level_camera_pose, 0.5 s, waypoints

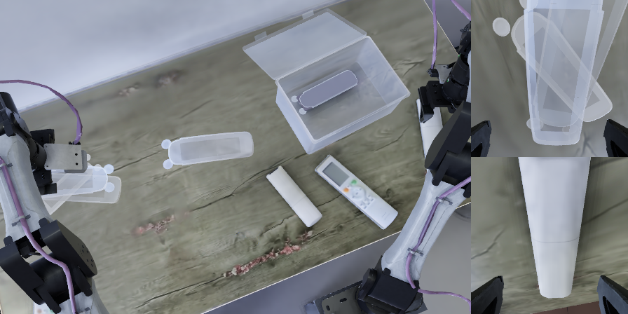R 455 978 418, 2 98 -22, 100 -2 -1, 70. L -396 966 292, -3 100 3, 15 3 -99, 82. Camera 1047, 0 95 32, 100 0 0
R614744354502598478600498499070 L401742323497600503515503401082

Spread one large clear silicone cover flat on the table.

R613745351499596472600501500070 L403743321500600498514498401081
